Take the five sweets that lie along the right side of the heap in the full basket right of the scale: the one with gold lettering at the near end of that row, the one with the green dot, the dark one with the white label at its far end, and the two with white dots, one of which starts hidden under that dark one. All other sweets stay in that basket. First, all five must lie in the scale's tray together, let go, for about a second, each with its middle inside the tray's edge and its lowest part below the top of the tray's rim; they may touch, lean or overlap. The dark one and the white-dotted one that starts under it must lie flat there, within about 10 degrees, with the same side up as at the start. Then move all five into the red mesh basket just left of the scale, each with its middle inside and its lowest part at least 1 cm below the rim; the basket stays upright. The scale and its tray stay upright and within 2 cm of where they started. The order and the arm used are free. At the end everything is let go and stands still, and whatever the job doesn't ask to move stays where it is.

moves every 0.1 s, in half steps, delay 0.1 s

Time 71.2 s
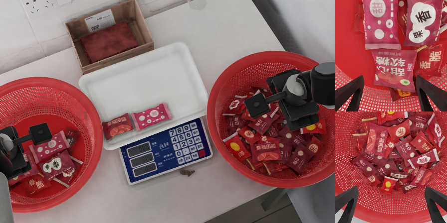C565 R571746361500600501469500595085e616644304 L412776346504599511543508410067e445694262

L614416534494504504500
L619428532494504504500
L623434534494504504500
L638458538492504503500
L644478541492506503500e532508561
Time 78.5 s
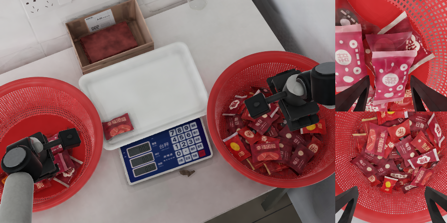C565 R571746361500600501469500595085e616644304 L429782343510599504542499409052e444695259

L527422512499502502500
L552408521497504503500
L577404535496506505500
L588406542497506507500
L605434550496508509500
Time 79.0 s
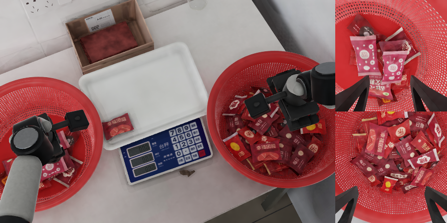C565 R571746361500600501469500595085e616644304 L437762347504600502542500409052e444687261

L612460553495510511500
L618496554493510510500
L623518553494508508500
L603534544496506505500
L577542533496504505500
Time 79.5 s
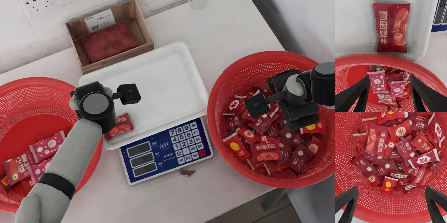C565 R571746361500600501469500595085e616644304 L463756361495600499536501407052e452685275

L543542517
L525546503
L510532498
L501516498
L500506500
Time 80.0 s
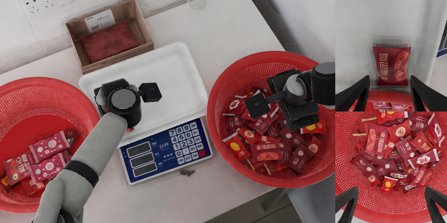C565 R571746361500600501469500595085e616644304 L471763364494600498535500406052e458690282

L503506499
L503506499
L501506498
L501504498
hold
hold
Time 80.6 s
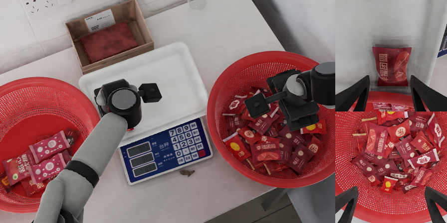C565 R571746361500600501469500595085e616644304 L471764364493600498535500406052e458691282

hold
L502516501
L501530503
L502540501
L502538501
L504520502
L504506502
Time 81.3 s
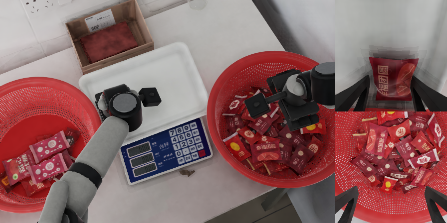C565 R571746361500600501469500595085e616644304 L471770365493600497536500407052e459694283

L502502501499500497480
L504502502499500497480
L503502499498500499489
L505504498
L505502498
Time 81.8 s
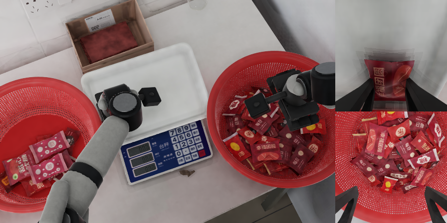C565 R571746361500600501469500595085e616644304 L471771365493600498537500407036e460694284

L505502498
L505502498499502497507
L503502497
L503502497
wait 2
L512486503498500499505
L523470508
L510438507
L483414503503500497500
L426424493505496494500
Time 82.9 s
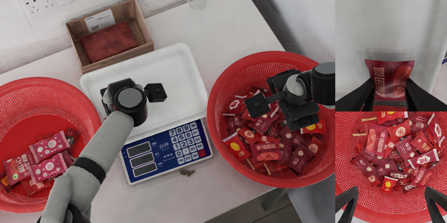C565 R571746361500600501469500595085e616644304 L474765366495600496535499406036e459692284

L380444483506492492500
L359476471502490490500
L363492469504490486500e463486450
L376530473503490488500e476506465
L385556479504492491500
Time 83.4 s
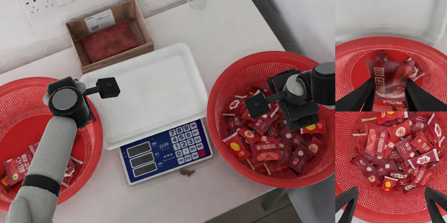C565 R571746361500600501469500595085e616644304 L448756362504600501538499408036e451687274

L400580479503494493500
L414586481502496495500
L442578492
L469570501
L494552508
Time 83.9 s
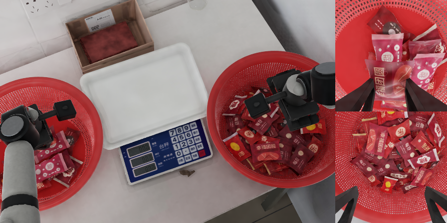C565 R571746361500600501469500595085e616644304 L426775357509600502543498410036e450695273

L502538510
L497514507
L493498506
L493492506503500499519
L493490506503500499519
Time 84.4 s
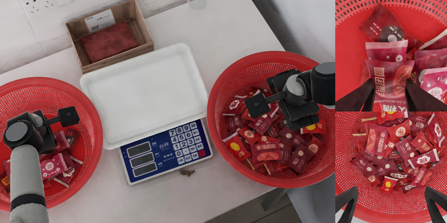C565 R571746361500600501469500595085e616644304 L427783357510599502542498409039e453700276

L491490505502498501513
L492492503
L495494502
L495494502
L496496500
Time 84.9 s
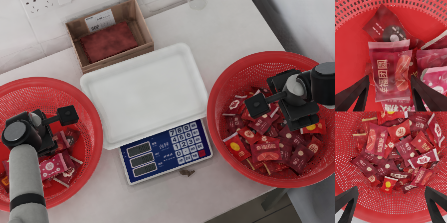C565 R571746361500600501469500595085e616644304 L427782358511599503542498409053e453700276

L497496501
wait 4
L500480500
L500458500
L498420495
L499396488
